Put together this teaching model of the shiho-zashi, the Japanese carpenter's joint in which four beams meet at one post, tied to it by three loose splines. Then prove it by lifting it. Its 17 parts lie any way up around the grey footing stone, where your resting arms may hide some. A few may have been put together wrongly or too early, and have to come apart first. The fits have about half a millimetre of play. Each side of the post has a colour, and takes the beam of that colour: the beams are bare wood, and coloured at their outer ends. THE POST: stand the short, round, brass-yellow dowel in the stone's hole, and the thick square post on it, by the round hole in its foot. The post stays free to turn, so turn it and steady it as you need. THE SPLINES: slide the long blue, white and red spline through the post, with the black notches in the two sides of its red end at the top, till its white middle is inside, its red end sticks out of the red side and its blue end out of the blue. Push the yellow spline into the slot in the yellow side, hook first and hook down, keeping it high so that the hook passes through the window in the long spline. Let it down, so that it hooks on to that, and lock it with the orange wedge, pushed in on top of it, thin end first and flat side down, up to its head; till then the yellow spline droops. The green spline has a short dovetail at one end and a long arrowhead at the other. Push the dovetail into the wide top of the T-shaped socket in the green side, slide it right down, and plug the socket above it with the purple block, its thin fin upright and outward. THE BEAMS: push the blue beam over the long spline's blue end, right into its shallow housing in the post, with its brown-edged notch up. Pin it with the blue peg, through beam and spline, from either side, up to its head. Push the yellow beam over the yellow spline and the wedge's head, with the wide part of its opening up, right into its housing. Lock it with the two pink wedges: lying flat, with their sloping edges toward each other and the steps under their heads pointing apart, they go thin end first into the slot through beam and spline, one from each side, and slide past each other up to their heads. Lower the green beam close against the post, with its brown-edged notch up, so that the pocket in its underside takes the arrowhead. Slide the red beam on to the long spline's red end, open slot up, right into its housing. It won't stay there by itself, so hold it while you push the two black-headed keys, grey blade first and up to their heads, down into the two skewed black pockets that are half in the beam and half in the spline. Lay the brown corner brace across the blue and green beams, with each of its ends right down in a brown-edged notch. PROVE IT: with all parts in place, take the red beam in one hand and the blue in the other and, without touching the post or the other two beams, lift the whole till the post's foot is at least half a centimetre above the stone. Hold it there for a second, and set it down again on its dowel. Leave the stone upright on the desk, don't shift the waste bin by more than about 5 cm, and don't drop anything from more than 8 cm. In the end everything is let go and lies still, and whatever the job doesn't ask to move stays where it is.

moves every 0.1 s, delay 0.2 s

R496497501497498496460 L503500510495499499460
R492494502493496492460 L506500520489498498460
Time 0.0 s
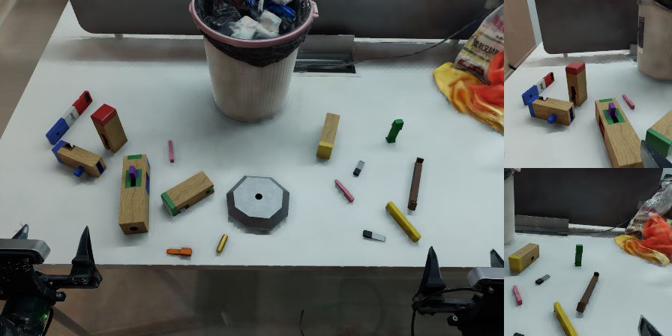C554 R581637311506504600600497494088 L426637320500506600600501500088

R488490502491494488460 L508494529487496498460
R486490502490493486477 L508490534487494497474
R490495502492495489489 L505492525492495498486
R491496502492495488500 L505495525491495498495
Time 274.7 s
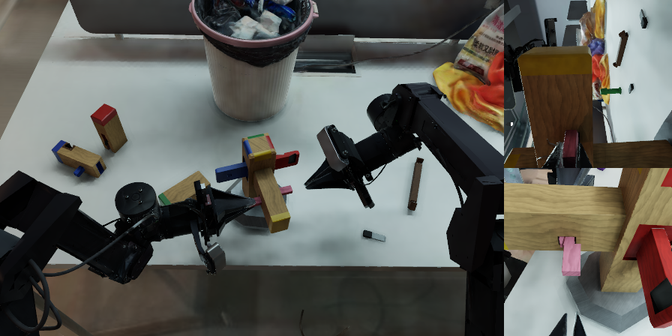C554 R527649348418554480475499597004 L502647338597500525500600500007

R489494495498500504500
R492494496497501504500
R495493496497501504500
R497492496497501504500
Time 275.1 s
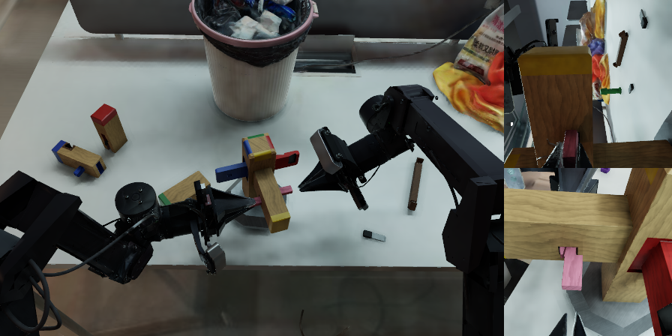C554 R524650347418554478473498596004 L502647338597500525500600500007

R497492496498501503500
R497492496498501503500
R497492497498501503500
R497494498498500503500
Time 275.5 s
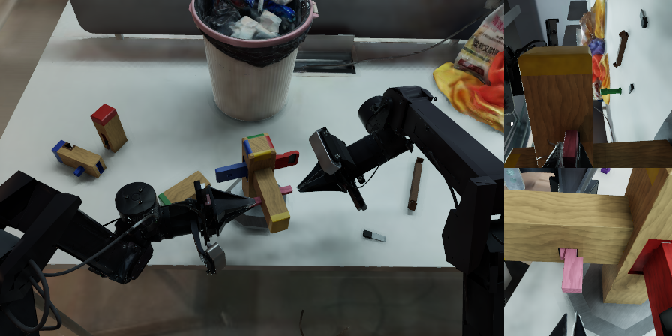C554 R524650346418553478474499596004 L502647338597500525500600500007

R498497498
R499499498
hold
hold
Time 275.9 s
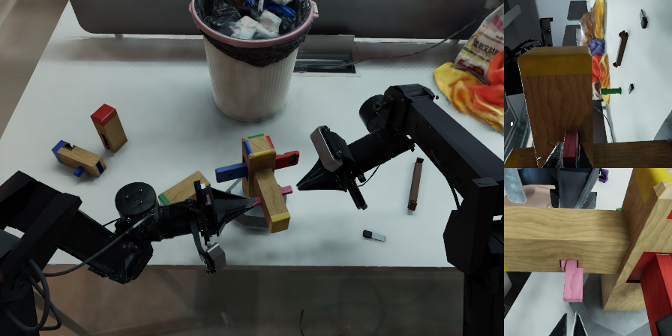C554 R523648346417551478474499597004 L502647338597500525500600500007

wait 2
R498501500
R496501499500498500500
R495501499499497500500
R495501499499496499500
R496501498
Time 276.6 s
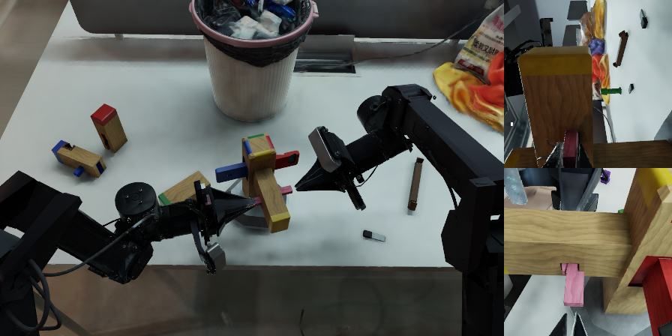C554 R522648346417550477473500596004 L502647338597500525500600500007

R496501498
R496502498
R496502499
R495501498
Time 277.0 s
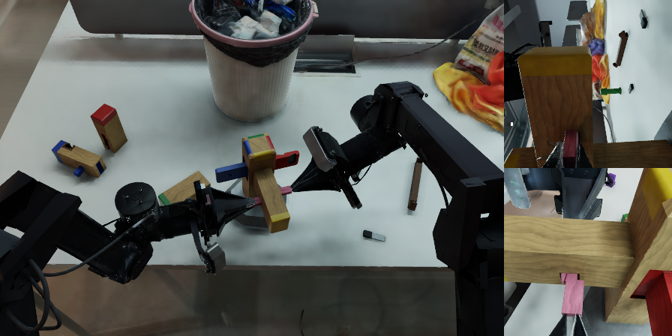C554 R521648345417550474470501595004 L502647338597500525500600500007

R494499498 L501499501
R495499498
R495499498
R495498498
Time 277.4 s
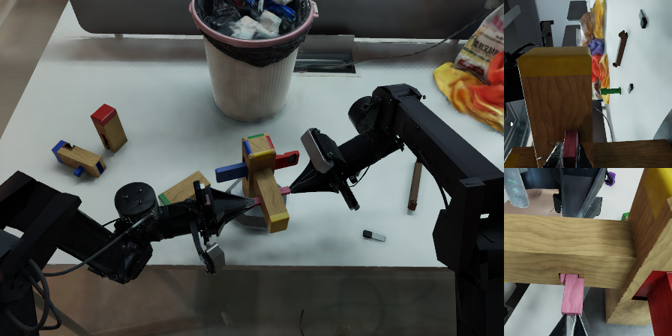C554 R520649345417550474471501596004 L502647338597500525500600500007

R495498498
R495499498
R495499498
R496498498
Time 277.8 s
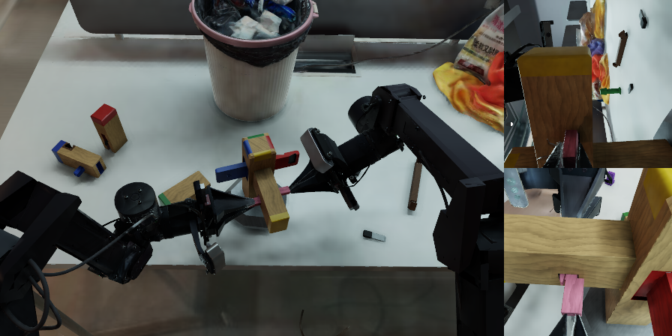C554 R520649345418550474471501596004 L502647338597500525500600500007

R496498498
R496499498
R496499498
R496499498
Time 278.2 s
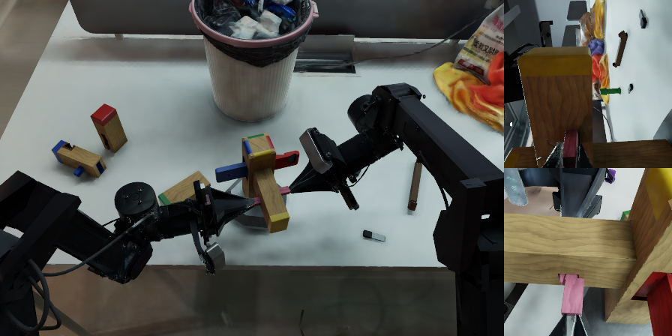C554 R520649345418552475471501596004 L502647338597500525500600500007

R496498498
R496498498
R495498498
R495498498 L502500500
R494498497 L502500501
R493498497 L502500501
R492498497 L503500501
R492498496 L503500501
R491498496 L504500501
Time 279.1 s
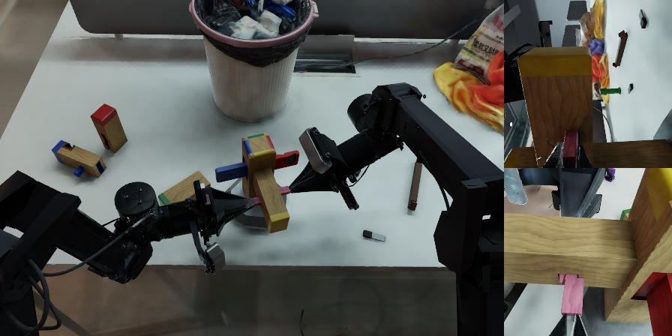C554 R520649345419552475471500596004 L502647338597500525500600500007

R490497496 L504500501
R490498496499499503500 L504500500
R490498495499499503500 L504500500
R490497495499498503500 L504500501
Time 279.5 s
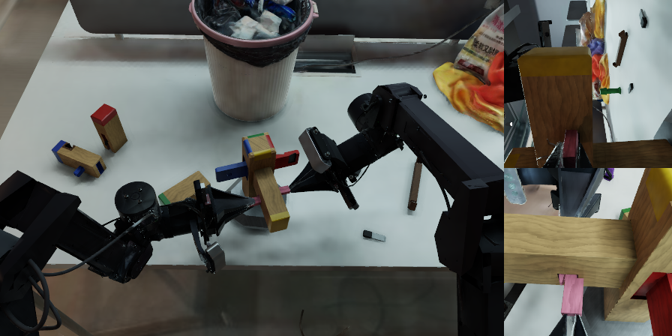C554 R520649345419553476472500596004 L502647338597500525500600500007

R490497495499498503500 L504500501
R490498495499498503500 L504500500
R490498495498498504500 L504500500
R490498495498498504500 L504500500
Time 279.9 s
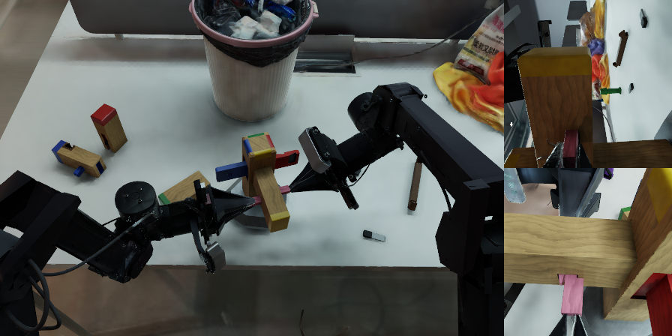C554 R520649345419554476472500596004 L502647338597500525500600500007

R490498495498499504500 L504501500
R490498495498499504500 L503501500
R490497495498499504500 L503500500
R490497495498498504500 L503500500
R490497495498498504500 L504500500
R490497495498499504500 L503500500
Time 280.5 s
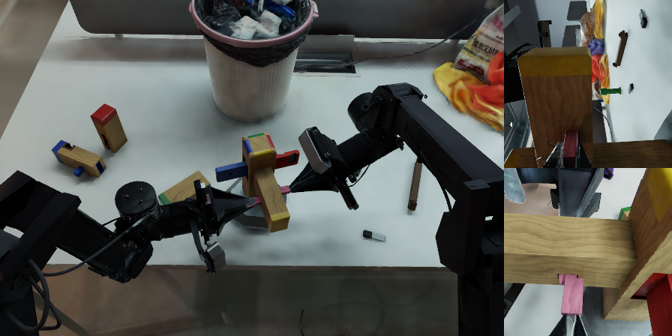C554 R520649345419554476472500596004 L502647338597500525500600500007

R490497495498499504500 L503500500
R490497495498499504500 L503500500
R490497495498498504500 L503500501
R490497495498498504500 L503500501
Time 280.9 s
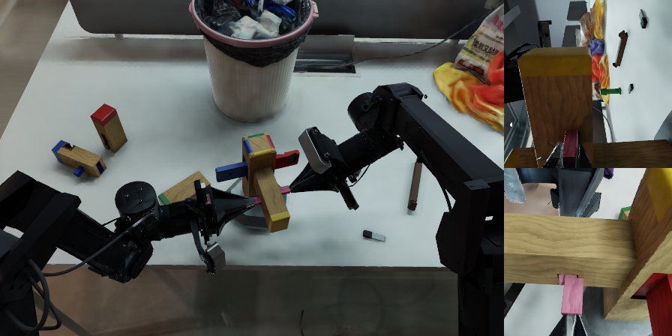C554 R520649345419554476472500596004 L502647338597500525500600500007

R488496495498499504500 L504499501
R486496494498499504500 L505499501
R486495494498498504500 L505498501
R486494494498498504500 L505497501
